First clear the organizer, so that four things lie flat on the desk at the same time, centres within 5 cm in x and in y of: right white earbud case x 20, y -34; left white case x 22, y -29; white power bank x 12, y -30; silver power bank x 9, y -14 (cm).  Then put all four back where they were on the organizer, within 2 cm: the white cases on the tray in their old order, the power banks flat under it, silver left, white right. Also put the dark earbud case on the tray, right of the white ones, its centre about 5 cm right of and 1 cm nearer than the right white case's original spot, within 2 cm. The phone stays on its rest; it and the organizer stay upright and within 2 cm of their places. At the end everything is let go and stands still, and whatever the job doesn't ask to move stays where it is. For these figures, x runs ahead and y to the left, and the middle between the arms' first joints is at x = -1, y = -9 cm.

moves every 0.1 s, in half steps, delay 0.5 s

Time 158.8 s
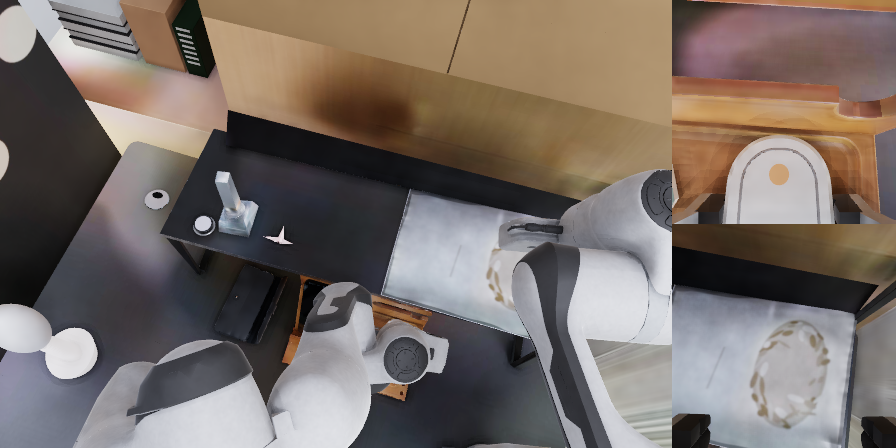C565 R588679322502597523600500491078e575633190 L536766308507594534598500479049e475633249

L496494498
L496494498
L496494498500500500514
L496494498500500500510
L496494498500500500508
L497496495
L497498495
L496500493
L494486490
L491470486
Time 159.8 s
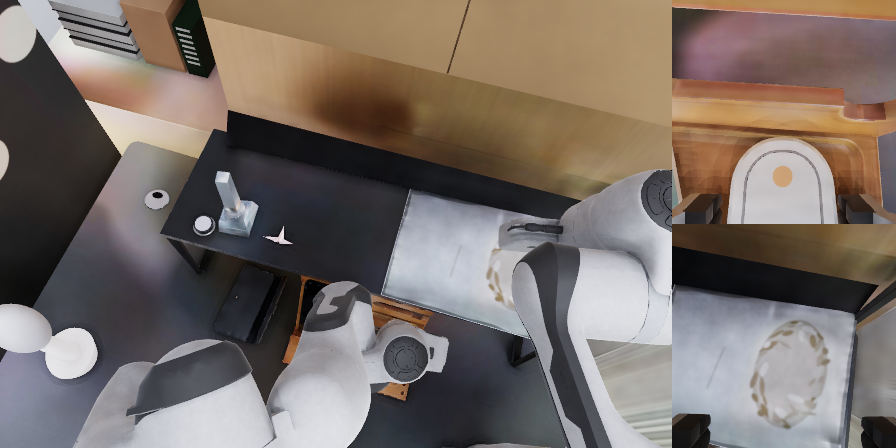C565 R588679322502597523600500491078e575633190 L536765309507594534598500479059e475633249

L490456480
L491450475
L487456449494504502519
L484466430489504502519
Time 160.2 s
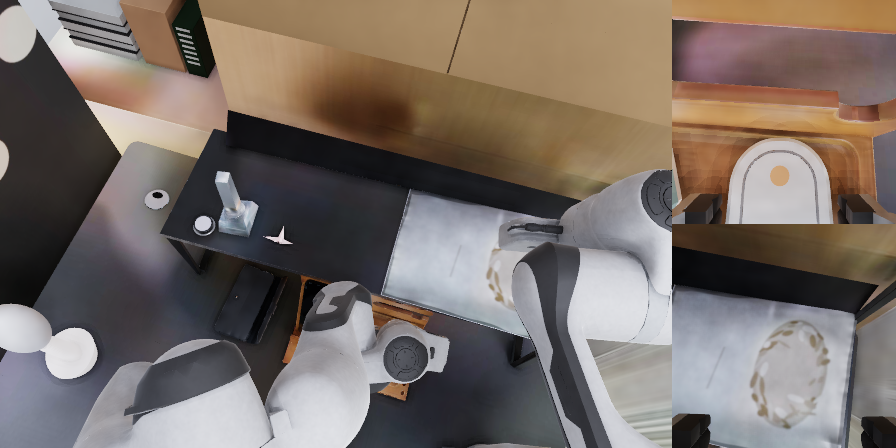C565 R588679322502597523600500491078e575633190 L536765308508594534598500479059e475632249

L481476422489506502512
L484484441492504503500
L487486454494504502500
L489488464
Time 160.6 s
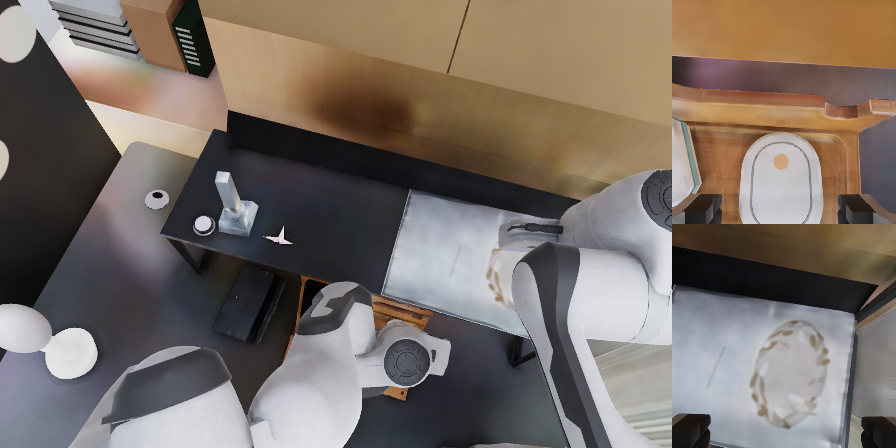C565 R588679322502597523600500491078e575633190 L536760306507594534598500478062e470629247

L491488468496502500500
L492490469
L496490474
L496490479498500501500
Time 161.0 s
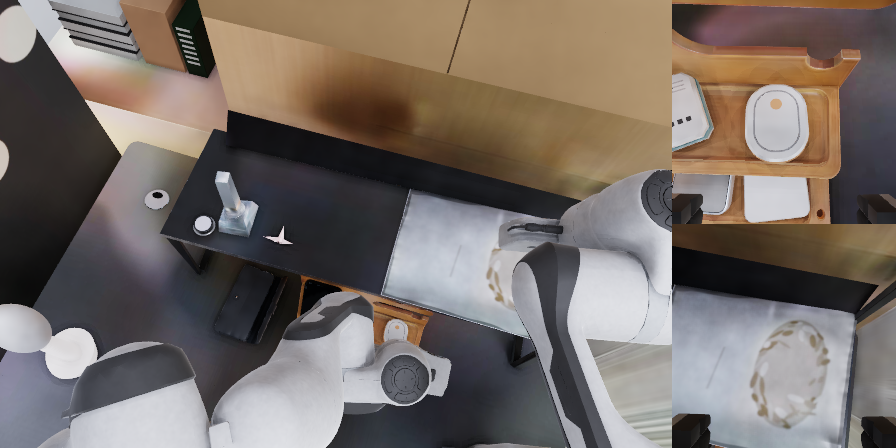C565 R588679322502597523600500491078e575633190 L534756295507595529597500475079e462625246

L498490482
L498490482498500501500
L499490484
L500490488
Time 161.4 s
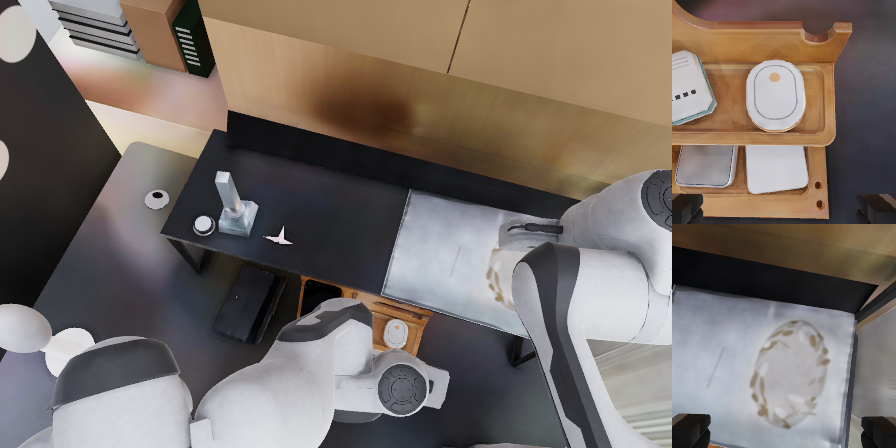C565 R588679322502597523600500491078e575633190 L533755290507596527596500473078e458623247

L500492496
L500494500
L501494502
L502494503
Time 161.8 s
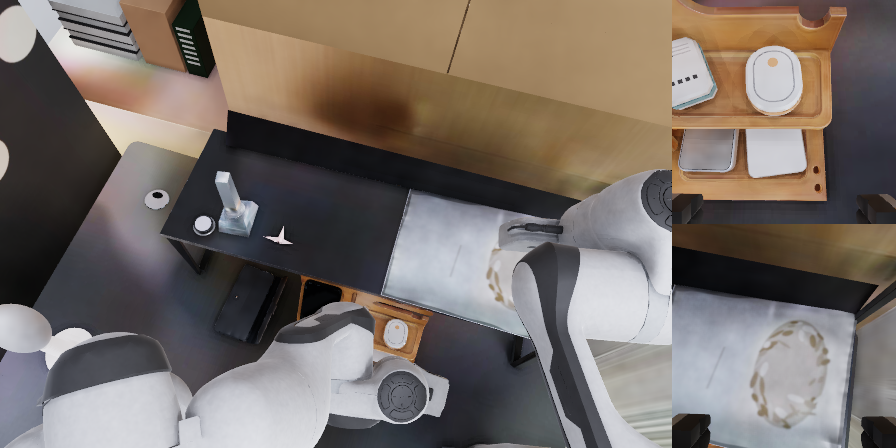C565 R588679322502597523600500491078e575633190 L532755287507596526596501472078e456622248

L504494502
L504494502
L504496502
L504496502
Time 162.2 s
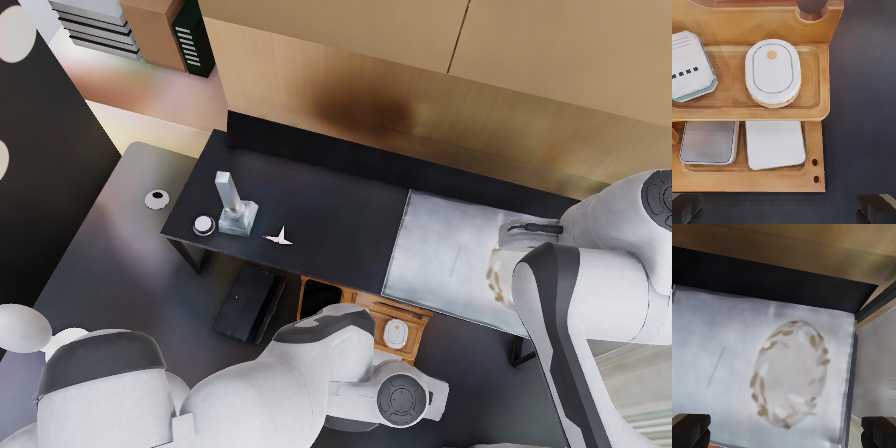C565 R588679322502597523600500491078e575633190 L532754285507597525596501472078e455622248

L504498502
hold
hold
hold
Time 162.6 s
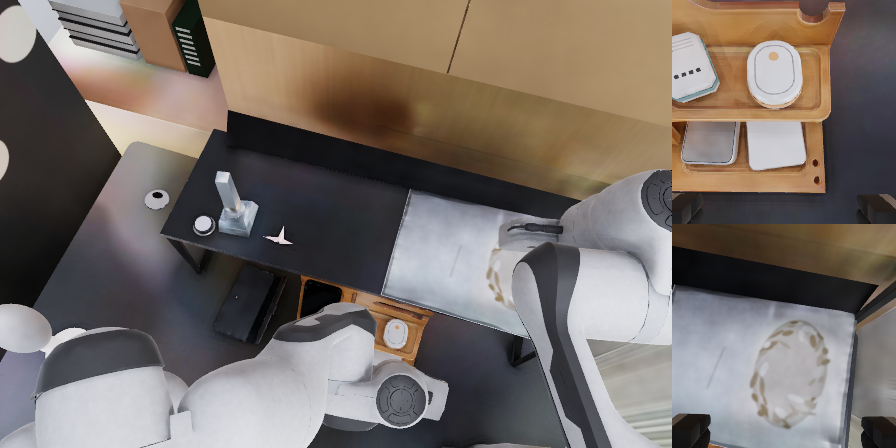C565 R588679322502597523600500491078e575633190 L531754285507596525596501472078e455621249

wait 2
Le503502498
L505502504500496500500e507502496
L506504506500490500500e512506490
L508508509500484500500e520508480
L510512512498476501500e531514471
L514516515500468500500e543520459
L521522518500464500500e553526445
L525528520504462500500e566534432
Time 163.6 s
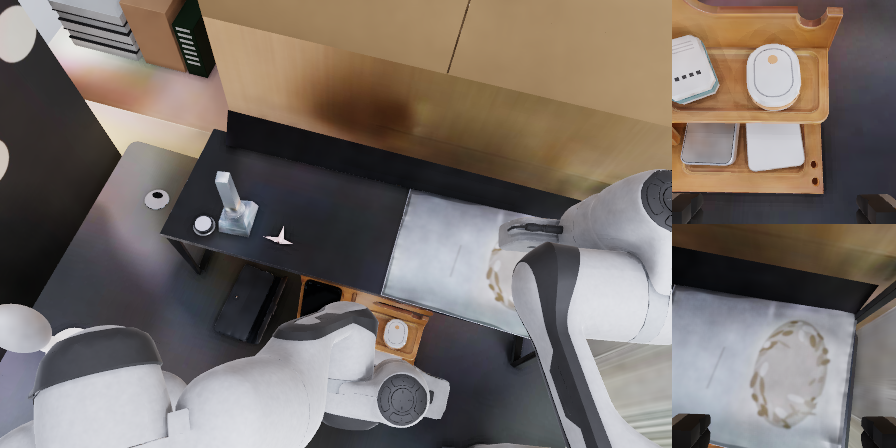C565 R588679322502597523600500491078e575633190 L532753286507596525596500473078e454621249

L528532522506458501500e574542422
L530536521507456500500e579548415
L533538519506454498500e580554409
L536540515507452496500e578560406
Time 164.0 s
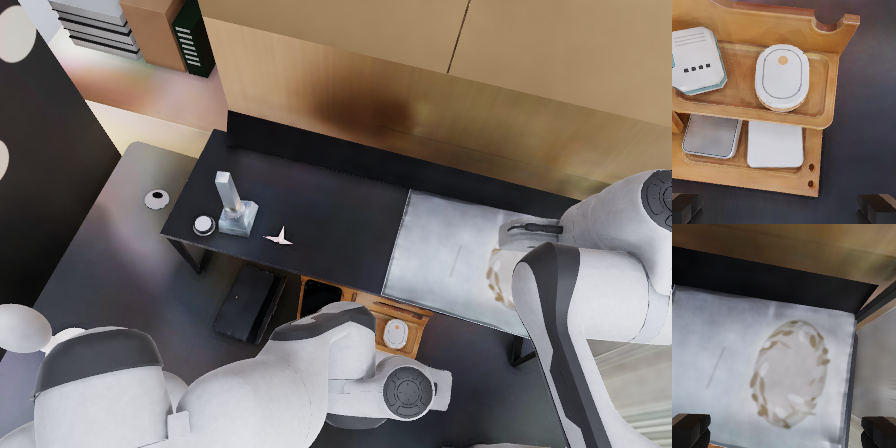C565 R588679322502597523600500491078e575633190 L532753286505597523599499483078e454621249

L537542510506450494500e577566404
L539544506505450492500e574572404
L540546500504450491500e569576404
L541550498502452489500e566580406
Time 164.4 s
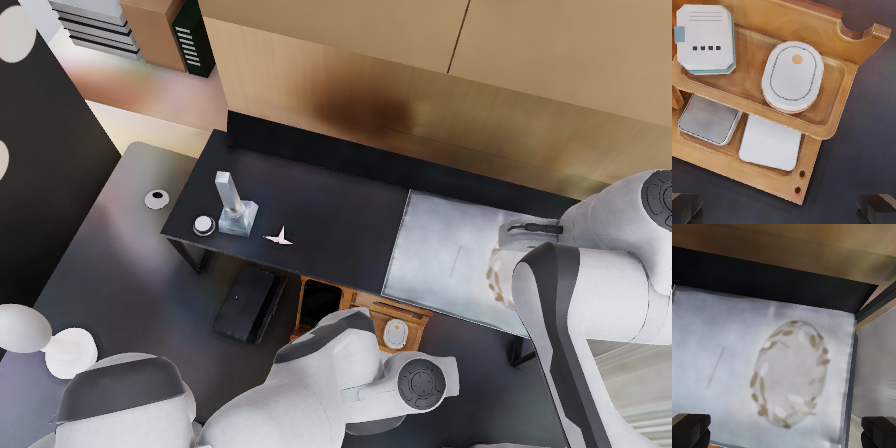C565 R588679322502597523600500491078e575633190 L536754287501598520600497509078e460624242

L543552494501452487500e563584408
L544554491500454486500e558586411
L545556488499456484500e554588414
L544556487499458484500e549590417
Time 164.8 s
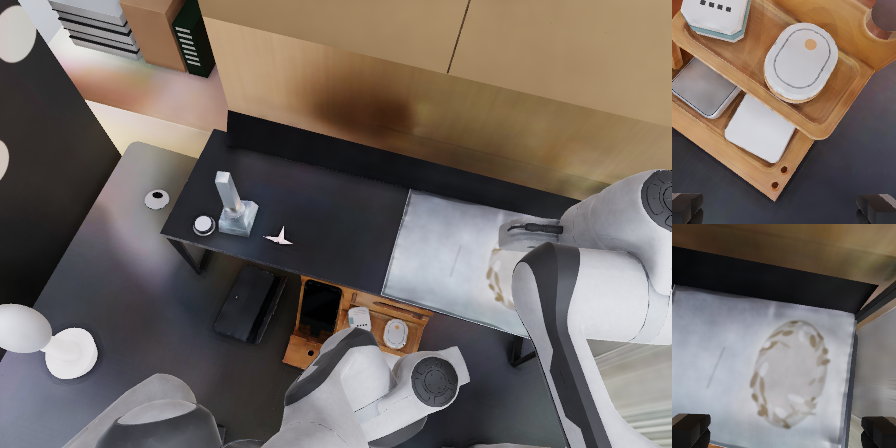C565 R588679322502597523600500491078e575633190 L541757286501599516594493534078e467630232

L542558488499462484500e543590423
L540556489501466483500e539588428
L537556491501468483500e535586433
L532554494500472486500e531582440
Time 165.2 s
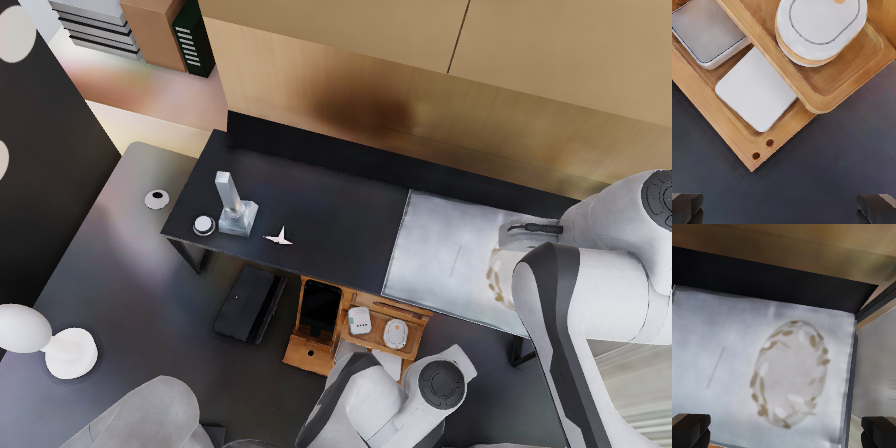C565 R588679322502597523600500491078e575633190 L547761282506599512582489556078e473637223

L527550497501476487500e528576447
L523546502502478489500e524570456
L517542508504482491500e521562463
L509538514504486495500e520552471
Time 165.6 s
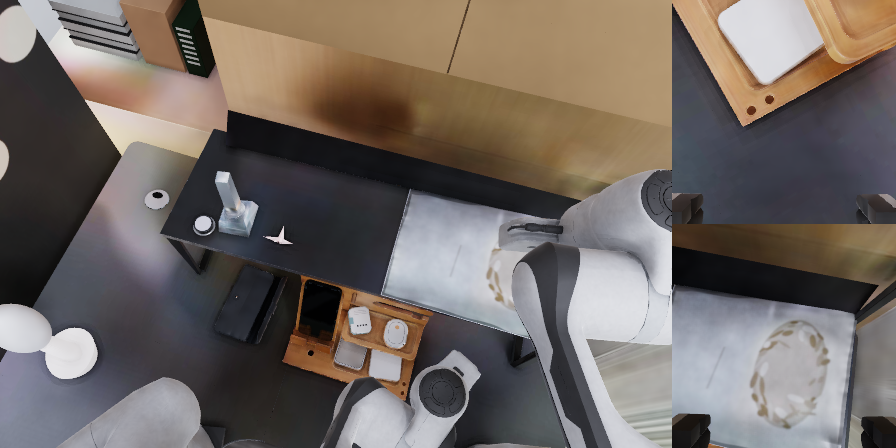C565 R588679322502597523600500491078e575633190 L554766276514599507569485571078e476645214

L502534518506490498500e518544477
L498530523507492500500
L496528524509494499500
L494528525509494499500
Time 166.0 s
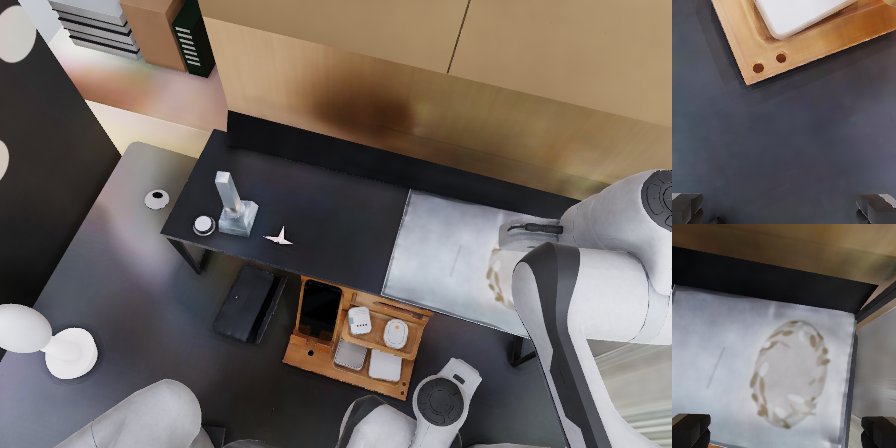C565 R588679322502597523600500491078e575633190 L558769272520598505561484578078e478651209

L494528525509494499500
L493526523510496501500
L496522519508500502500
L499514513507500500500
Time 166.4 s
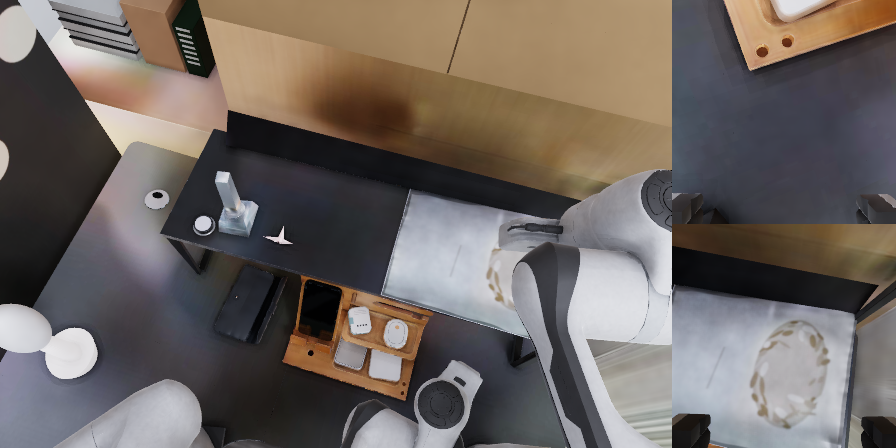C565 R588679322502597523600500491078e575633190 L560770271521598504557484580078e479653207

L502504506
hold
L502494499
L499492498
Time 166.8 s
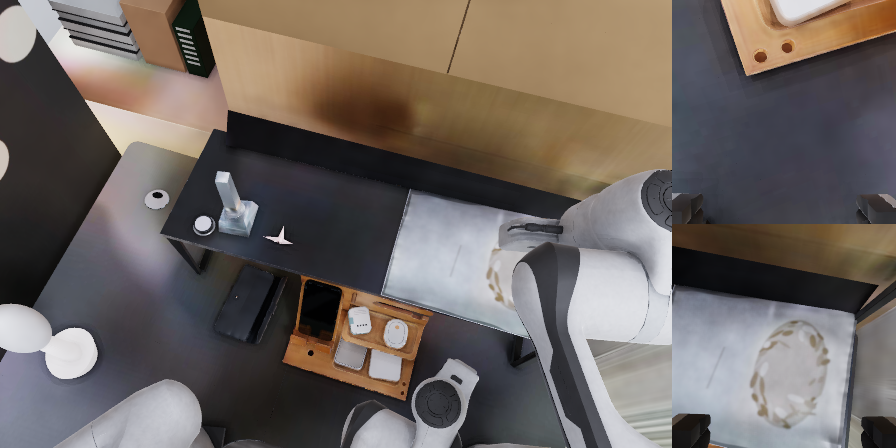C565 R588679322502597523600500491078e575633190 L559772272522597506555483582078e479655206

L498494497
L498494497
L498494497
L498494497
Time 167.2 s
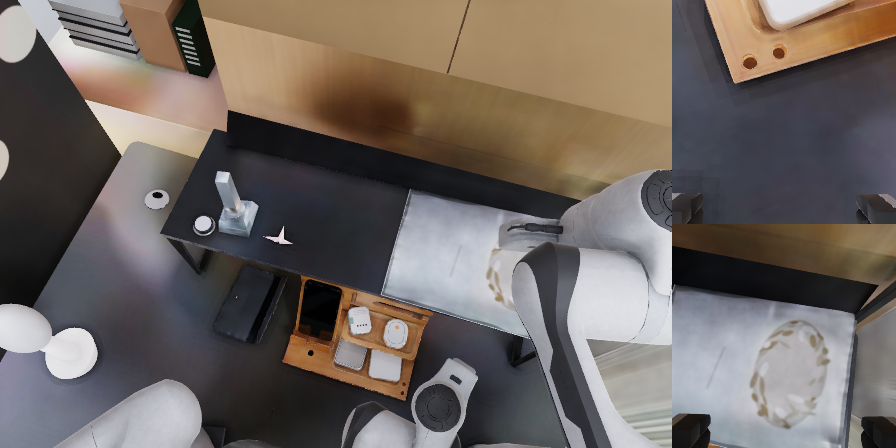C565 R588679322502597523600500491078e575633190 L559774274521597510555480581078e481659204

L498494497
L498494497
L502494503496498498500e502494506
L517494523499488491500e509510504
L538494552501474483500e523538499
L564494583505462473500e539570494
L587496611508452464500e552608488
L603504629512446459500e560648483
L609516635514446455500e565680483
L612526628514448455500e561700485
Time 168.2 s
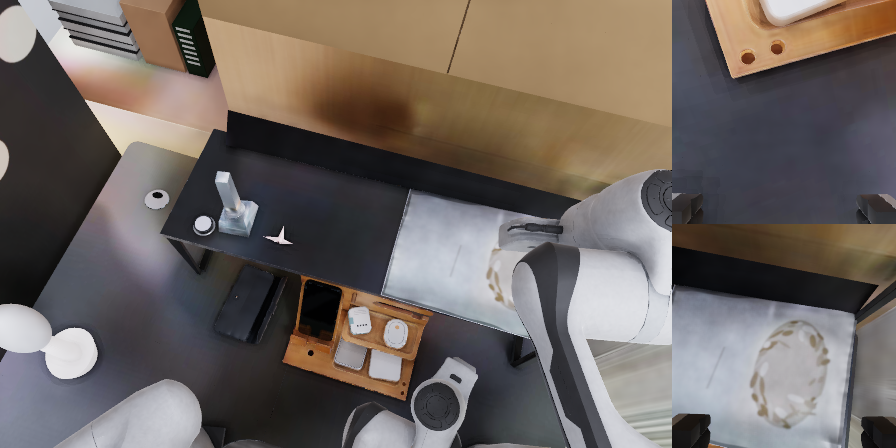C565 R588679322502597523600500491078e575633190 L560773275524597509552479583078e481659205

L606534615513454456500e552708493
L598540599510462460500e542702502
L585542579507470467500e530686510
L569540560505478473500e519658512
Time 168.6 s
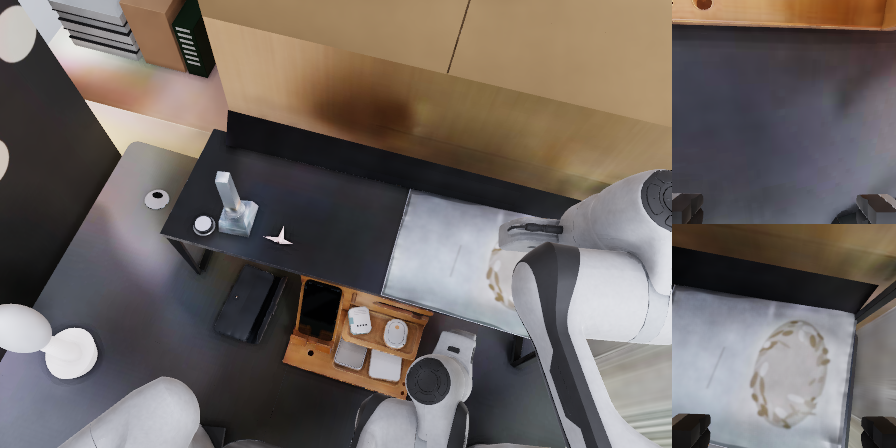C565 R588679322502597523600500491078e575633190 L571768289541590515525473593078e486665207

L552534541504486481500e509624511
L536526522504494491500e504588507
L524518511
L518512505
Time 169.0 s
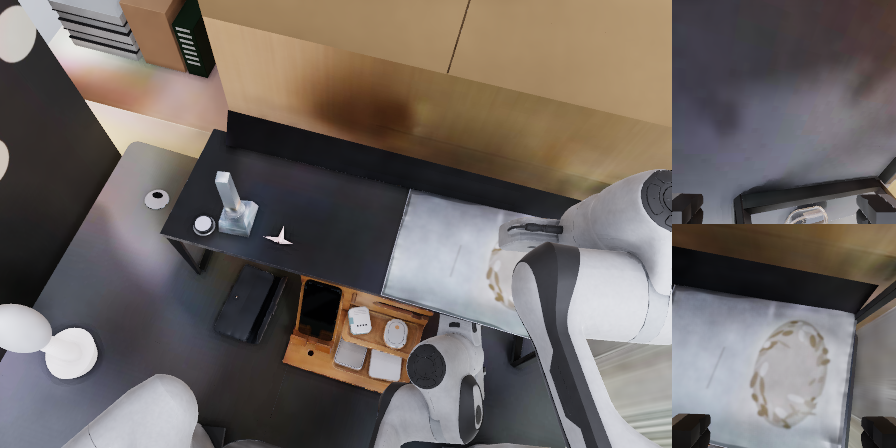C565 R588679322502597523600500491078e575633190 L584769305557577529494469595078e493685207

L515510505
L512510504
L508514505
L503516505
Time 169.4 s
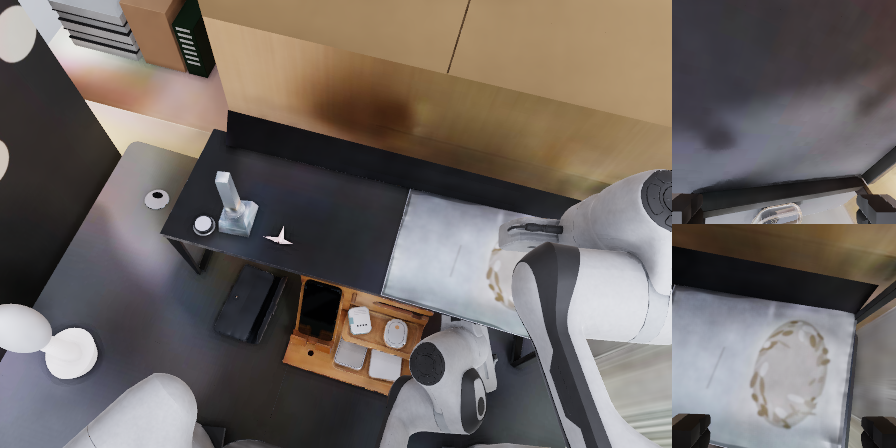C565 R588679322502597523600500491078e575633190 L589773311562571534484469594078e496698209

L499514506
L498510504
hold
L499496498
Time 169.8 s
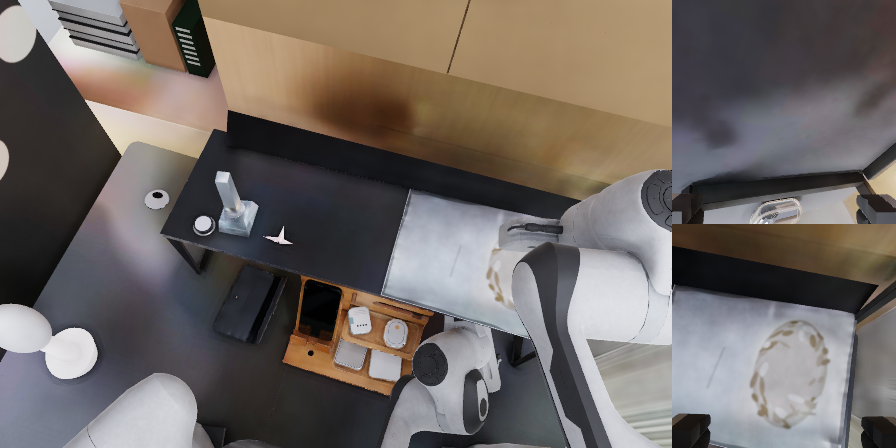C565 R588679322502597523600500491078e575633190 L591772311563570534484469594078e496700209

L500492496
L500492496
L498494494
L497498495
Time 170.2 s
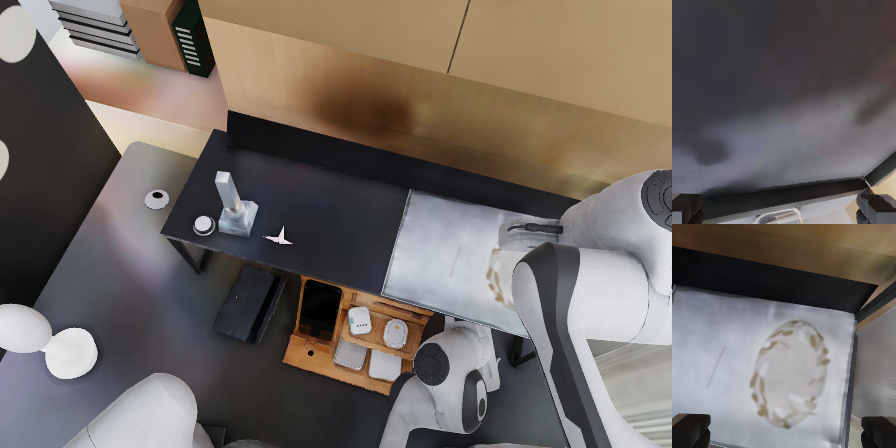C565 R588679322502597523600500491078e575633190 L591775312562570535484468593078e496704209

L495498496
L496498498
L494498499
L494498499
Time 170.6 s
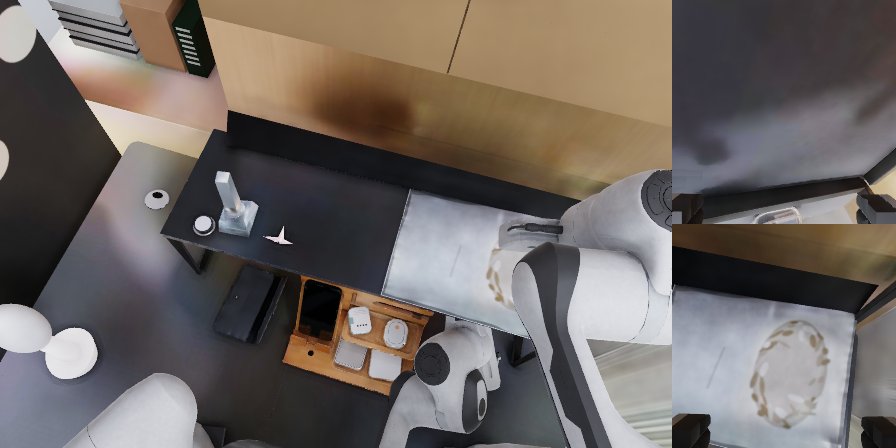C565 R588679322502597523600500491078e575633190 L592774312562570535484467593078e496705209

L499496510500492496500e504494507
L505488542501476483500e514500526
L508482580502458470500e527510549
L507482609503442460500e537520576
L507492616503440460500e541526590
L507502597501452468500e535528582
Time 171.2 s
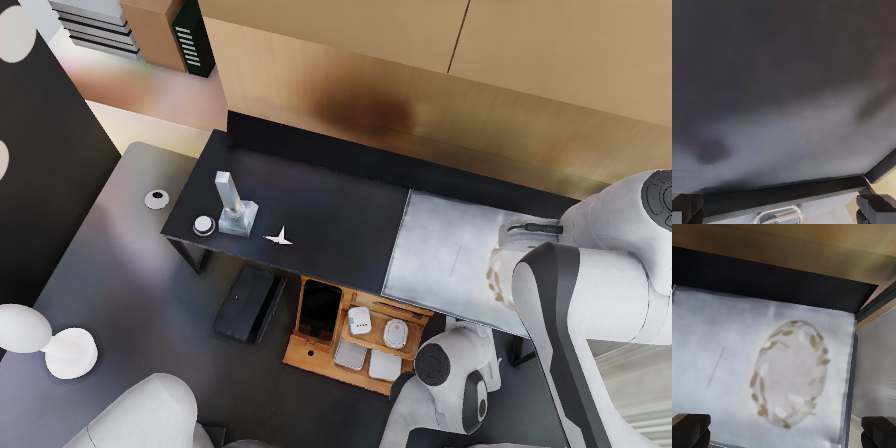C565 R588679322502597523600500491078e575633190 L592774312562570535484468593078e496705209

L511510562502470480500e524526560
L513512532501486490500
L512512511504494495500
L510512505504496500500
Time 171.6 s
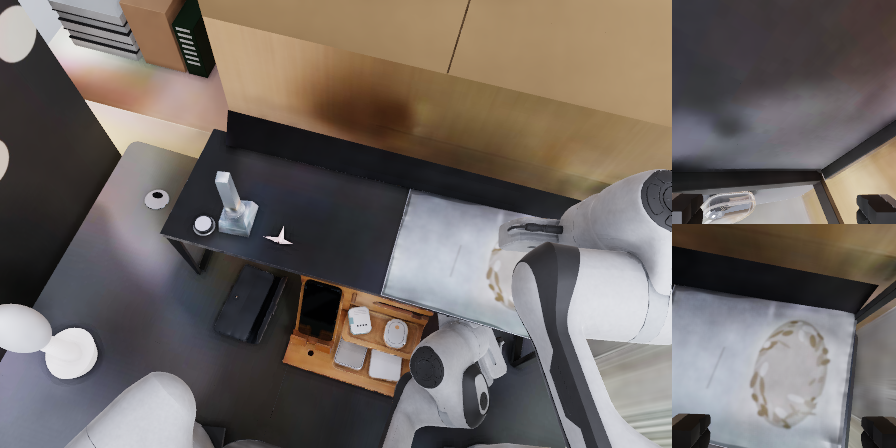C565 R588679322502597523600500491078e575633190 L591770322563560549460471587078e498705213

L506512506506496501500
L506512506506498501500
L505512508
L505508511
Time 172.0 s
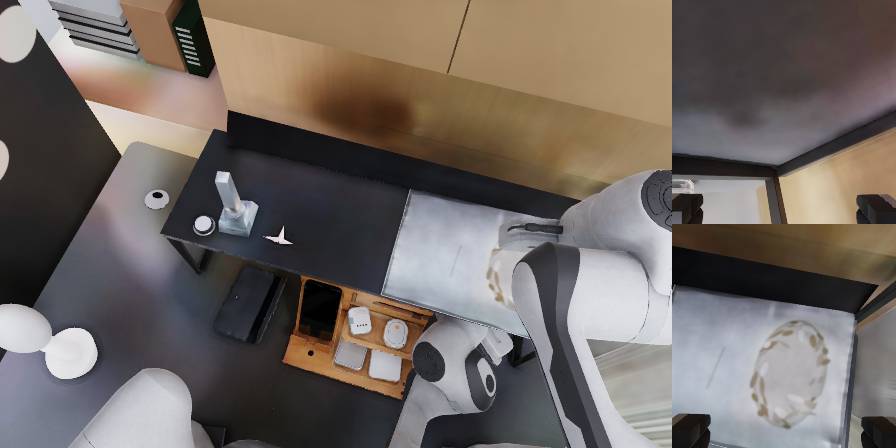C565 R588679322502597523600500491078e575633190 L591769331561555557444478580078e501706221

L504504510
L503498508
L504494502
L502490499
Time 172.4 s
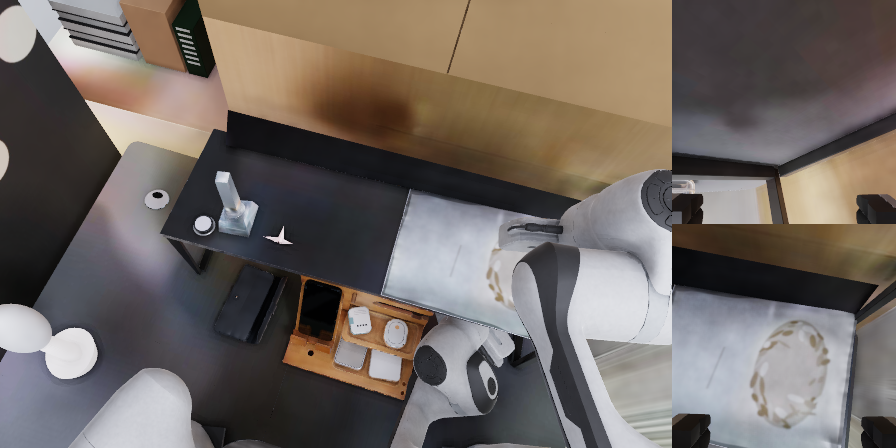C565 R588679322502597523600500491078e575633190 L591770330561554559443477579078e501706221

L501492497
L501494497
L498498497
L498500497
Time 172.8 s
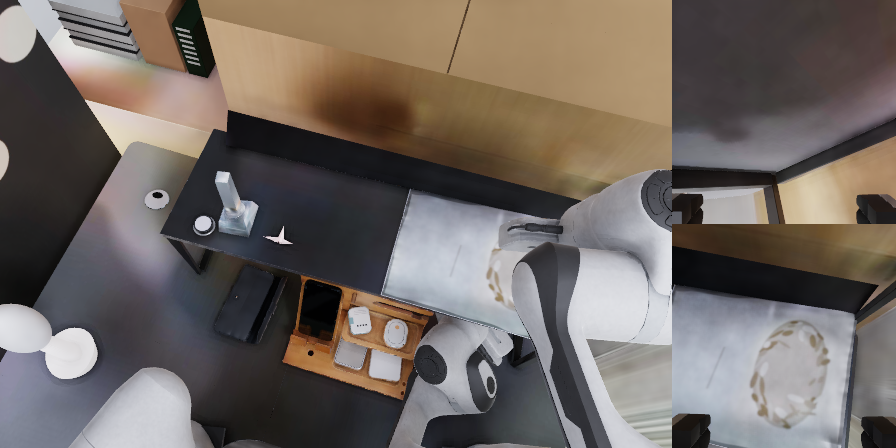C565 R588679322502597523600500491078e575633190 L591772332560553559443476579078e502709222

L498500497
L498500497
L498500497
L498500497
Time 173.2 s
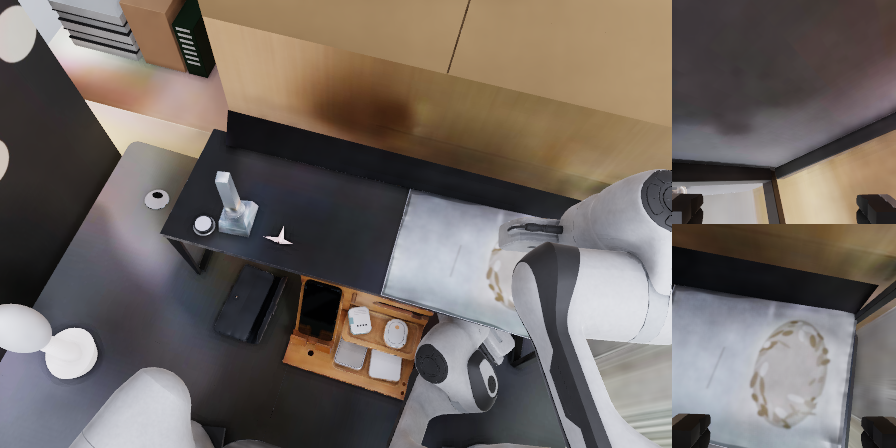C565 R588679322502597523600500491078e575633190 L592771332560553560443476579078e502709222

L498500497
hold
L497500499
L496500500
L496500500
L500498504497496495500e502500503
L513494518488488481500e506506520
L529490534478478465500e511512540
L543486549470470453500e517520560
L550488556470470448500e518526574
L545496549476476458500e515528569
L534504535487484473500e510528553
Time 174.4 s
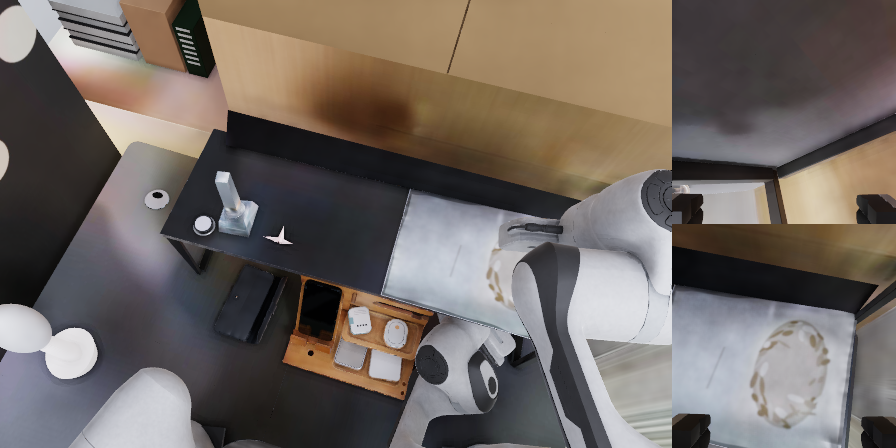C565 R588679322502597523600500491078e575633190 L592771332561553559443477579078e502709222

L523510521495492484500
L517510508499496491500
L513506506500498493500
L511504507503498493500
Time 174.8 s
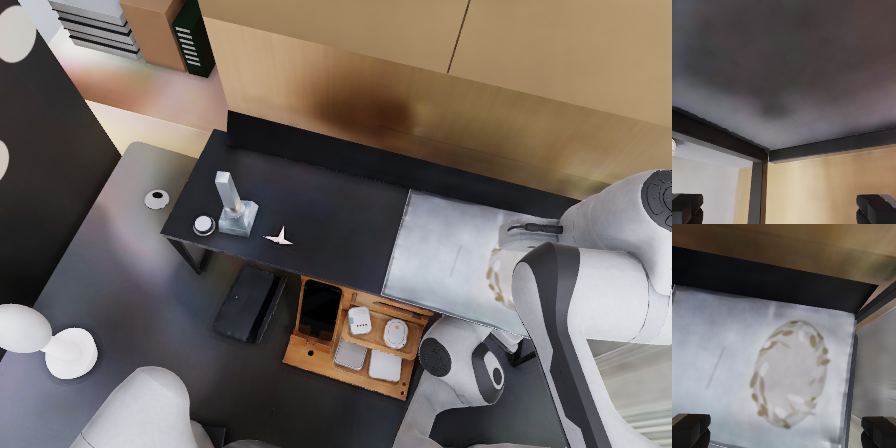C565 R588679322502597523600500491078e575633190 L595768336563550560430502571078e503709227

L510502508503498493500
L510502508
L507504507
L504502507
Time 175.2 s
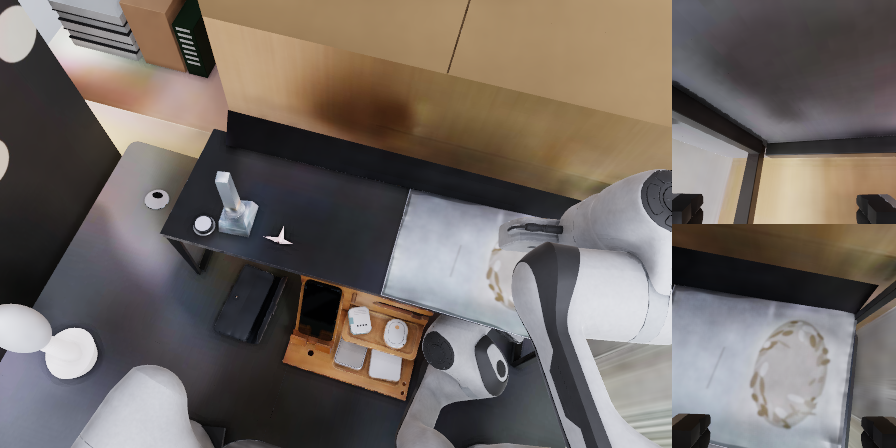C565 R588679322502597523600500491078e575633190 L598768339563548560427510568078e504710231

L503498505
L501496502
L500494500
L499496498
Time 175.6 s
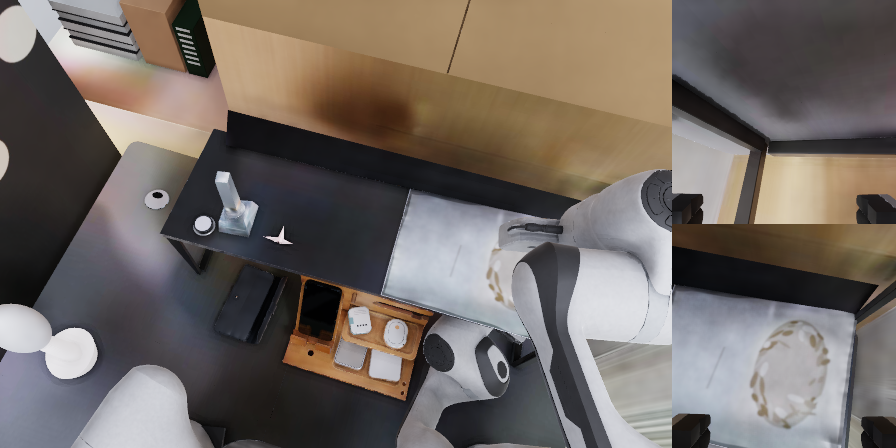C565 R588679322502597523600500491078e575633190 L599768339564546561427512567078e504712231

L498498497
hold
hold
hold
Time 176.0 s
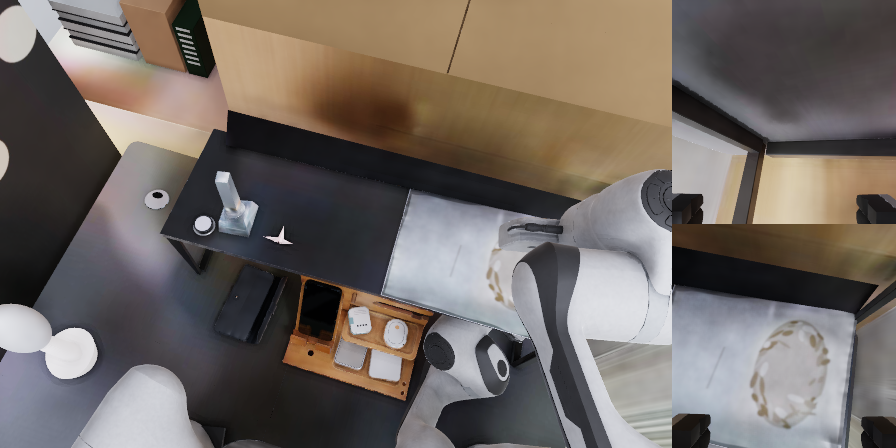C565 R588679322502597523600500491078e575633190 L599769340564546562427512567078e504713233

hold
hold
L513502494497506502500e503492508
L552512486494520502500e507492529
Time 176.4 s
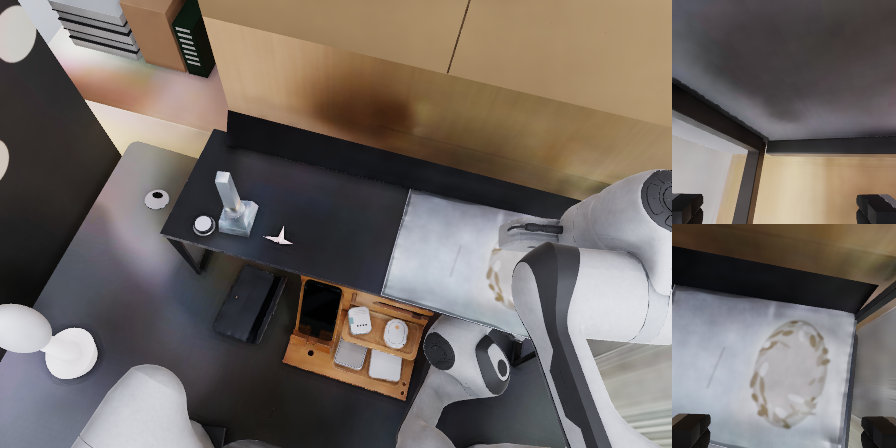C565 R588679322502597523600500491078e575633190 L599769340564545562427511567078e504713233

L600522475488538500500e511494559
L634524469485552498500e513496589
L638516472483554496500e513498603
L611506484488544496500e509498593
L573500492492528498500e507498567
L541500493494514499500
L520502494497508502500
